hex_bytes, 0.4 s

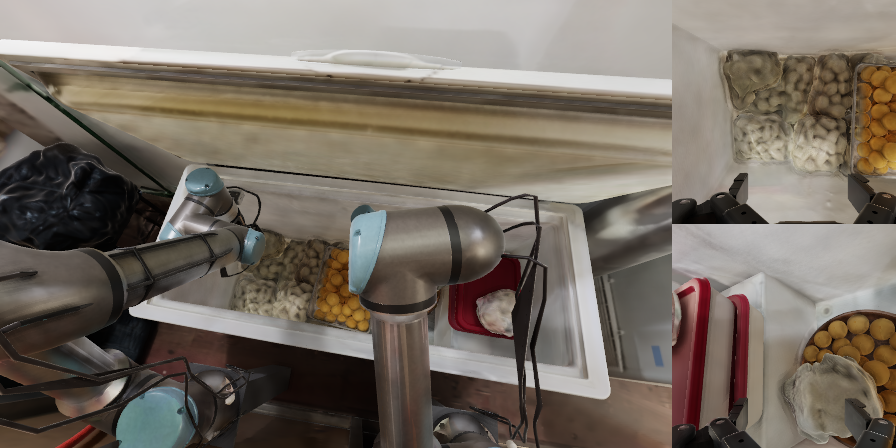R 193 1053 260, 56 77 -30, -77 62 14, 84. L -352 884 305, -2 99 -14, 99 0 -17, 87. Camera 1456, -6 92 38, 100 7 0

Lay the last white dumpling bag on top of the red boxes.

78789F8E07D17BA7E60A9800800800800800800009
